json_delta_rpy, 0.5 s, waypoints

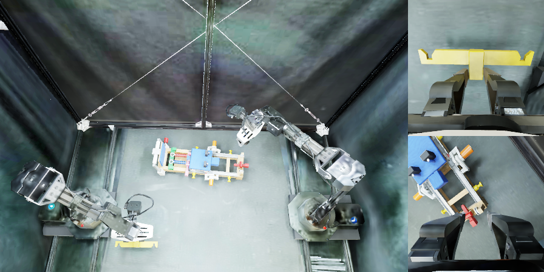R 282 -164 169, -6 23 -97, 74 -65 -20, 31. L -96 262 51, 0 0 -100, -2 100 0, 22. Camera -215 28 1236, 44 -2 -90, 1 -100 3

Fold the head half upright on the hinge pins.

{"right": {"position": {"x": -23.7, "y": -8.3, "z": -21.9}, "rotation": {"roll": 3.3, "pitch": 14.3, "yaw": -17.9}, "grip": 0.52}, "left": {"position": {"x": 0.0, "y": 0.1, "z": -0.2}, "grip": 0.14}}
